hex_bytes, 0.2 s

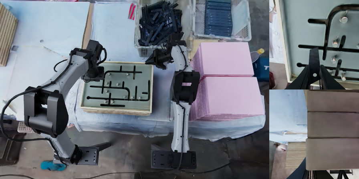R 70 844 416, -76 64 3, -3 1 -100, 6. L -210 760 283, -11 99 3, 99 11 1, 17. Camera 1006, -1 96 28, 100 1 0

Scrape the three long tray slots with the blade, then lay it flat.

800800800800800800FFF7F77B880B80A80C7F6FFF
